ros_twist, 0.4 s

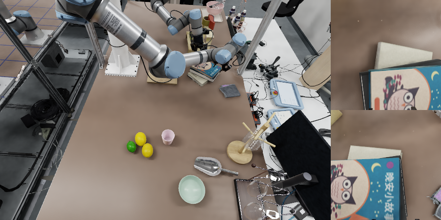R 743 -155 159, -10 29 -95, 79 -56 -25, 56. L 626 8 144, 27 -21 -94, 75 -56 34, 56. Camera 388 -1142 997, -1 57 -82, 100 6 3

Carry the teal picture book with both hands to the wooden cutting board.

right_twist: {linear: {x: -0.004, y: 0.011, z: -0.005}, angular: {x: -0.01, y: -0.01, z: 0.00}}
right_gripper: {position: 0.056}
left_twist: {linear: {x: 0.000, y: 0.000, z: 0.000}, angular: {x: 0.00, y: 0.00, z: 0.00}}
left_gripper: {position: 0.056}
